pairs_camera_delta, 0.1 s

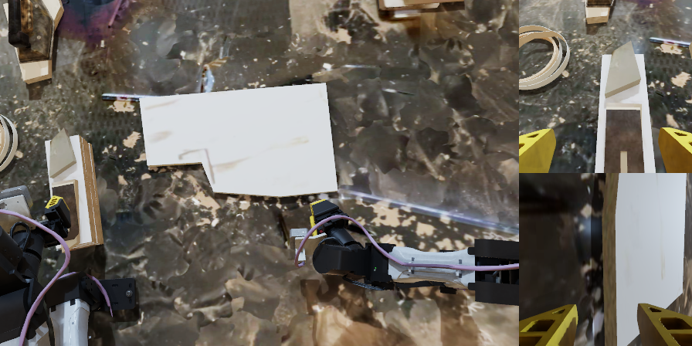R 129 93 1026, -42 -55 72, -7 -78 -63, 40. L -441 66 867, -22 -64 74, 97 -22 9, 70. Camera 1073, 0 -20 -98

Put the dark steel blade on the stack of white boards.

R: position x=+0 y=-20 z=-32 rotation rx=+9.0 ry=-0.9 rz=+2.6 grip=+1 | L: grip=+1
